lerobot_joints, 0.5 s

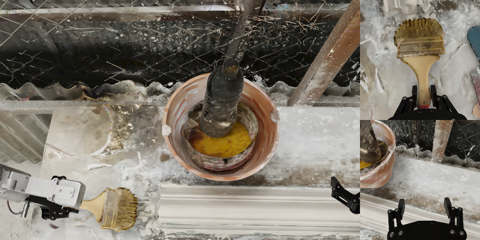R joints -5 14 23 -118 -15 56 52, 462 -326 199, 79 20 -58, 26 -97 1, 71. L joints -72 47 102 -64 -29 -6 -60, 446 230 61, -4 -47 -88, -99 15 -3, 24. Camera 298 -3 856, 40 0 -92, 0 -100 0
{"right_j1.pos": -4.7, "right_j2.pos": 14.1, "right_j3.pos": 23.5, "right_j4.pos": -117.8, "right_j5.pos": -14.5, "right_j6.pos": 55.5, "right_j7.pos": 52.1, "right_grip.pos": 100, "left_j1.pos": -72.1, "left_j2.pos": 47.1, "left_j3.pos": 101.8, "left_j4.pos": -64.5, "left_j5.pos": -28.7, "left_j6.pos": -6.3, "left_j7.pos": -59.6, "left_grip.pos": 33}

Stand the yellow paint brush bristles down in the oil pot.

{"right_j1.pos": -4.7, "right_j2.pos": 14.1, "right_j3.pos": 23.5, "right_j4.pos": -117.8, "right_j5.pos": -14.5, "right_j6.pos": 55.5, "right_j7.pos": 52.1, "right_grip.pos": 100, "left_j1.pos": -85.4, "left_j2.pos": 46.8, "left_j3.pos": 101.7, "left_j4.pos": -83.5, "left_j5.pos": -17.9, "left_j6.pos": 3.3, "left_j7.pos": -60.6, "left_grip.pos": 0}
